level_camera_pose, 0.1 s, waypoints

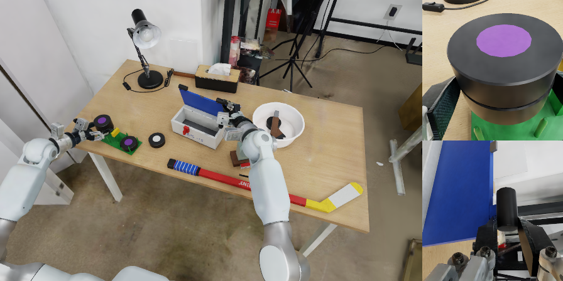R 54 727 752, -32 23 92, 16 -94 29, 20. L -488 883 761, 48 42 77, 85 0 -53, 76. Camera 952, 0 79 61, 100 0 0
R513682438468523592516406529020 L378721440548542577585500447076

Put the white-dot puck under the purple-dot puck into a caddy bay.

R513682438468523592516406529000 L378721440547541578586500449035
